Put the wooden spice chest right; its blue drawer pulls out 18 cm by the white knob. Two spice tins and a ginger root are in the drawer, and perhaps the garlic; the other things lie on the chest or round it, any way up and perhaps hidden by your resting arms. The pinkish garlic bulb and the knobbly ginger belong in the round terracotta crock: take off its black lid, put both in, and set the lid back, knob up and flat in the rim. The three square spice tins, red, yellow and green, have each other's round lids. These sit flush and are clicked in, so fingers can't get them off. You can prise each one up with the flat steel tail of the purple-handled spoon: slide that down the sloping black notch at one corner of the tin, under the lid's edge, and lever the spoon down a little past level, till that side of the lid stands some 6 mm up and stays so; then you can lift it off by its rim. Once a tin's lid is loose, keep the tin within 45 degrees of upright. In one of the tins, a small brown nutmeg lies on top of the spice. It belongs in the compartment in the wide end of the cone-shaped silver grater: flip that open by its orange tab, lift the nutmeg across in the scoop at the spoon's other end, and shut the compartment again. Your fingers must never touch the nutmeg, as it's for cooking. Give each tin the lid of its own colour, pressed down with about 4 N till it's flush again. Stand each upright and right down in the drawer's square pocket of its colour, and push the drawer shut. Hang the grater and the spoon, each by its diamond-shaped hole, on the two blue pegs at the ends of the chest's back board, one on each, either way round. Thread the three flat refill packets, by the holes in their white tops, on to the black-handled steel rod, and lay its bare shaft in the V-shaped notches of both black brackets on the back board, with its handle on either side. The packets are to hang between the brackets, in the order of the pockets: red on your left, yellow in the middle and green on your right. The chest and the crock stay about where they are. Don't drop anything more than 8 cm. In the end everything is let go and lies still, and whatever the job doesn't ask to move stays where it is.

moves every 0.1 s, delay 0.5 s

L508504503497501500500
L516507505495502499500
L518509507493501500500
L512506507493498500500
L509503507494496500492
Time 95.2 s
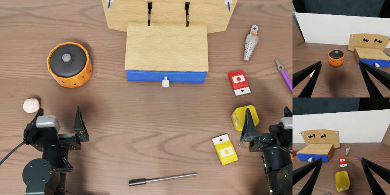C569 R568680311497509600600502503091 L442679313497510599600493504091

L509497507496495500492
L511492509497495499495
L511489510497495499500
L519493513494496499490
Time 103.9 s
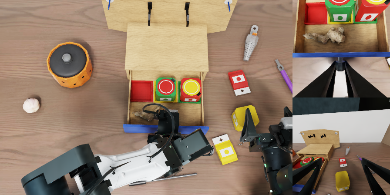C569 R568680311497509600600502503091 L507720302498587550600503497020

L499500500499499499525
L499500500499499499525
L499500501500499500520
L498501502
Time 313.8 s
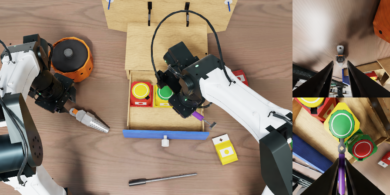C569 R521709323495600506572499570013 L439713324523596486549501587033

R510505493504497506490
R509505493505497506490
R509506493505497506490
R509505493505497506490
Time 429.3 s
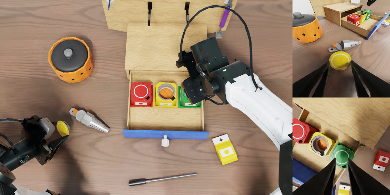C569 R527706337482594530587501549027 L433717309562551560570500428051

R498479504506500503500
R498486503504500502500
R499493503
R499497502
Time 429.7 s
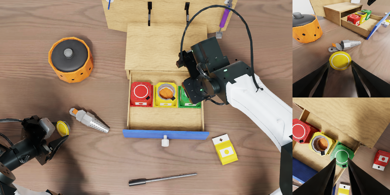C569 R527705336482594530587501549027 L433717309562551560570500428051

R499497502
R499497502
R499497502
R499497502
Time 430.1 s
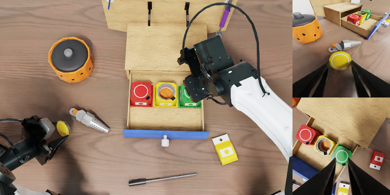C569 R527701337480592534587501549027 L433717309562551560570500428051

R499497502
R499497502
R499498502
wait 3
R511503490498500499500 L515493502497502503500
R522506480496500498500 L528487503495503507500
R538502471496500498500 L541472510491502510500
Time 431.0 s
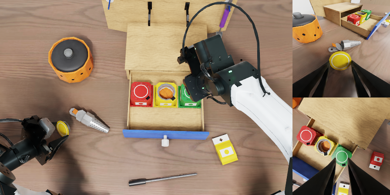C569 R527700337480592535587501549027 L433717309562551560570500428051

R547503464495500499500 L543463516486498511500
R548498465496499500500 L548469518479493511500
R545495468498497501500 L549480517475489512500
R535495475499496501500 L549491522475486514500
R526498480499495501500 L548496527478484518500
R511506485497494501500 L548501530480484520500
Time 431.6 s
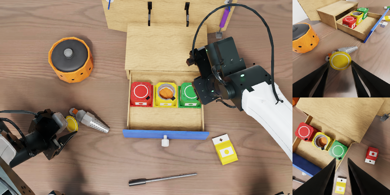C569 R537697332482592536589499546027 L445708313559559554562510422051

R503512487496495501500 L548502532482484521500
R498516488495496502500 L549501533485485522500
R499516488494498502500 L552498535488487522500
R499516489494498501500 L554497536490489522500
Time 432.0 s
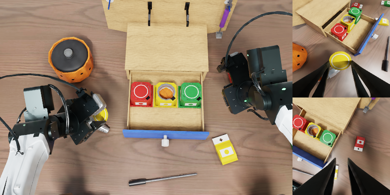C569 R551689326483590540590498544027 L468703317552577537558500418051

R499515490494499501500 L556496536491491521500
R499512492495499501500 L547500534493492518500
R500509495497500501500 L538503533496492515500
R500506497 L520510525500493510500
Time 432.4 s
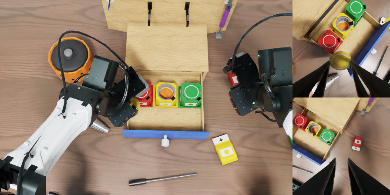C569 R552689326481590540588497547027 L488704323532593518561495421051

R500504499 L510514518504495506500
L502510510504497504500
L501504507504499503500
L500503504503499504500
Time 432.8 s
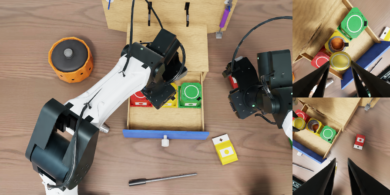C569 R552691323480591536588500548027 L506705331512599503565495425051

L500503504502500504500
L500503504502500504500
L501503504502500503500
L501500503502500502500
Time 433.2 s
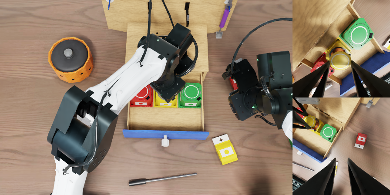C569 R552692323480591536588501548027 L508708335510599505568497427051

L501498503
L501497503
L501498502
hold
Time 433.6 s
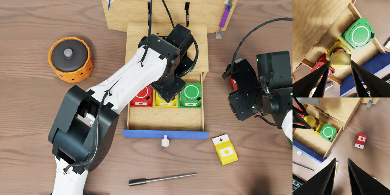C569 R552692323480591535588501548027 L508709335508600505568498427051

hold
hold
hold
L499504499
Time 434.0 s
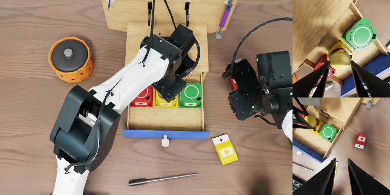C569 R552692323480591535588501548027 L508709336507600506568500427051

L499507498499500501500
L498508497
L498510497
L498510497
L497511497
L497512497
L496512496
L496510496
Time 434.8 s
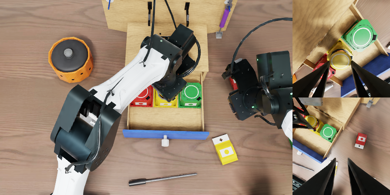C569 R552692323480591535588501548027 L509709336507599507568500427051

L496507496
L496507496
L496507496
L496507495
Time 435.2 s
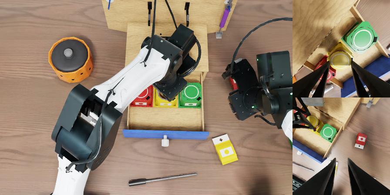C569 R552692323480591535588501548027 L509711337507600507568500427051

L496505495
L496505496
L496505496
L496505496
L497505496
